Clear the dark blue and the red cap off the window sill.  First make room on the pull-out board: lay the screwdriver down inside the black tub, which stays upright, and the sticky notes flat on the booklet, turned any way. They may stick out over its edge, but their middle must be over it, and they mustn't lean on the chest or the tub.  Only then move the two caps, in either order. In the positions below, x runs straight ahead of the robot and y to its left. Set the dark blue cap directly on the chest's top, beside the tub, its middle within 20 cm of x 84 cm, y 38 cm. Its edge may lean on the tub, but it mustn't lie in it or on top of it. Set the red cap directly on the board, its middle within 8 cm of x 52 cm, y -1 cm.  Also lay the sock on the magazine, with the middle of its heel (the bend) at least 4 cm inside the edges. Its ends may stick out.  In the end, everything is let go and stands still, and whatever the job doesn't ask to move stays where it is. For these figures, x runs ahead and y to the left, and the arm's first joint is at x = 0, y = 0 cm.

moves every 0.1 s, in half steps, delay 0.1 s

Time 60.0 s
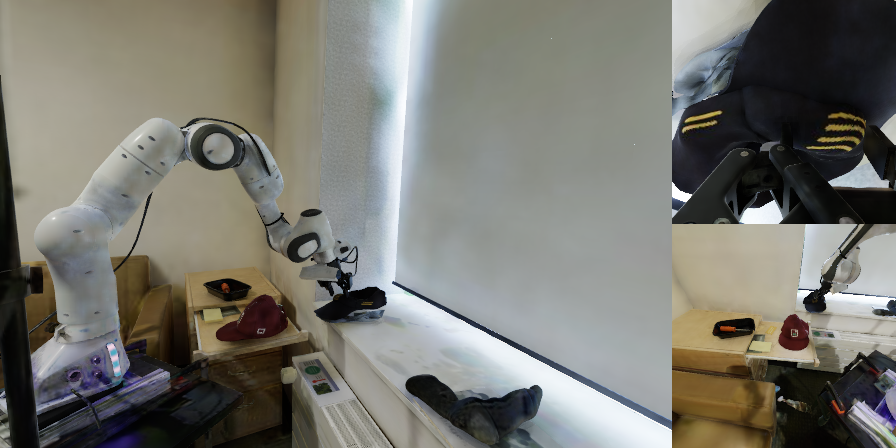C507 R504602542527590535412508547057e419477458

R524516523506506494500
R520510518505506496500
R514508515505504496500
R513506514505504496500
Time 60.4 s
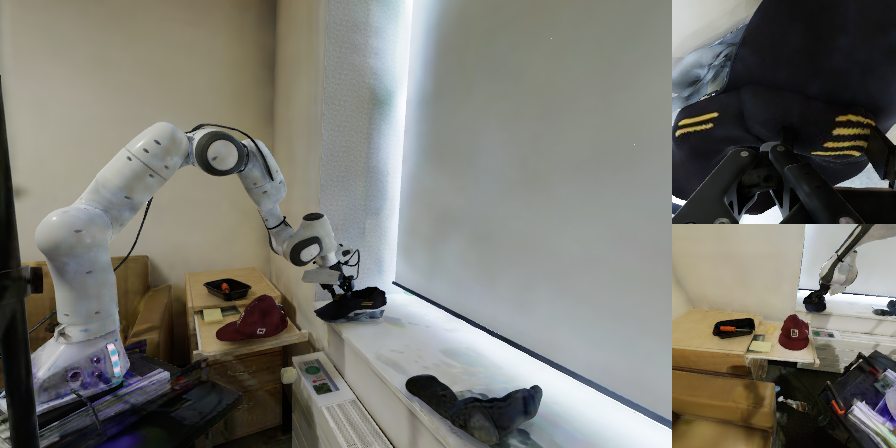C507 R506604544528589536413508548057e421480460

R511506513505504496500
R511506513505504496500
R510508510504504498460
R507508508503504499460
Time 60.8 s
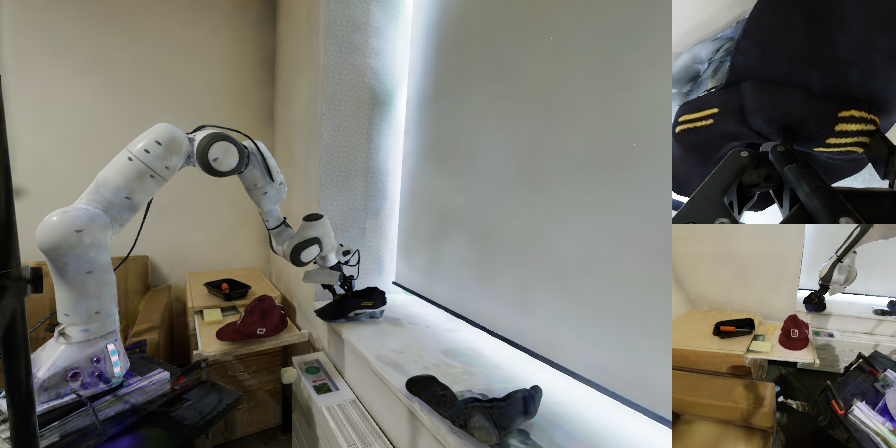C507 R507604545529588537413508549055e421481460

R504504505501502498460
R503500502500502500460
R503498499500500500466
R501498498500500500475
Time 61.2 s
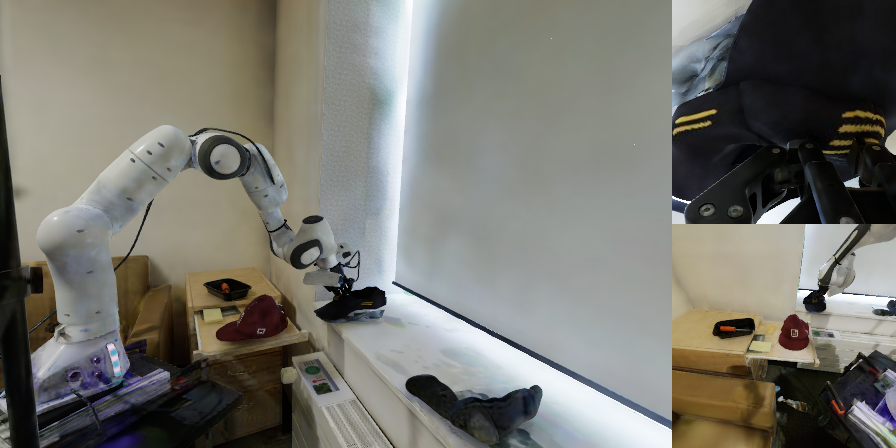C507 R508605546530588537414508550021e422482461

R499498497500500500483
R499498497500500500483
R498498499500500500483
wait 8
R497472498
R497448498
R475412491
R451386481
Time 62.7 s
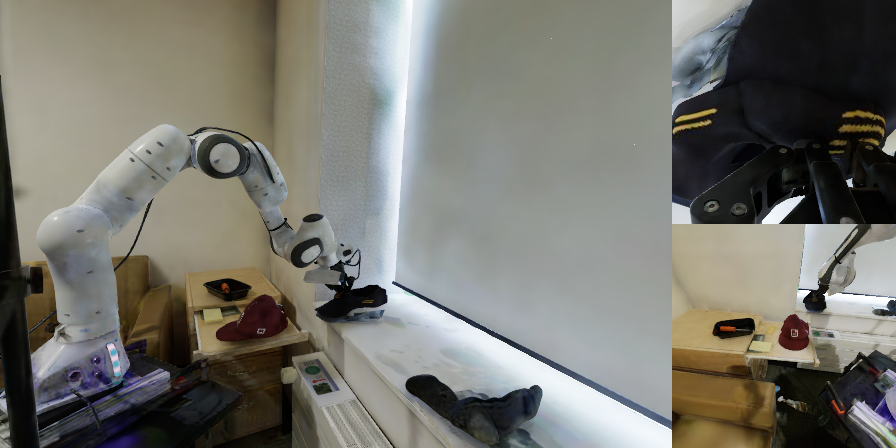C507 R509602546531587538414509550017e420481461

R394400463497498505490
R350422444494498506490
R312456434493498508490
R293476431494498506490
